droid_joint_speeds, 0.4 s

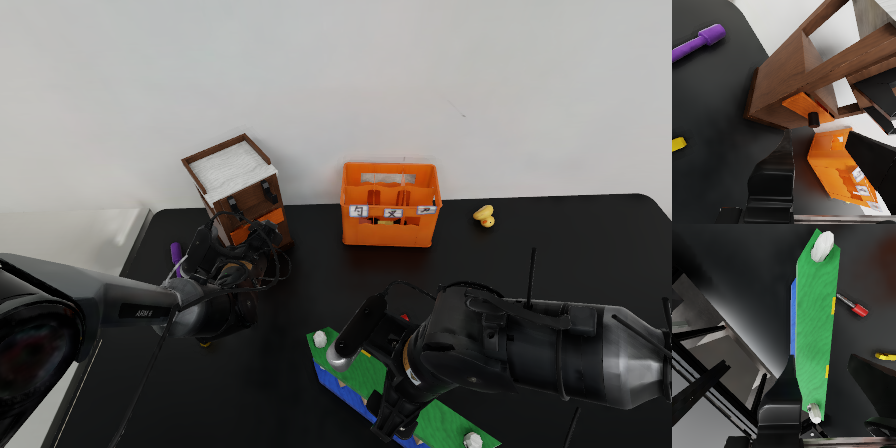R joints 63 92 -58 -6 50 12, 164 -23 150, 10 14 -99, 80 -60 -1, 63. L joints -25 107 -39 -41 -39 -38, 419 195 129, 87 1 -50, 41 -57 71, 67. Camera 27 36 628, 65 3 -76, -1 -100 -4

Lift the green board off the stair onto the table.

[0.00, 0.06, 0.01, -0.02, -0.06, 0.01, 0.31, 0.00, 0.00, 0.00, 0.00, 0.00, 0.00, 0.32]
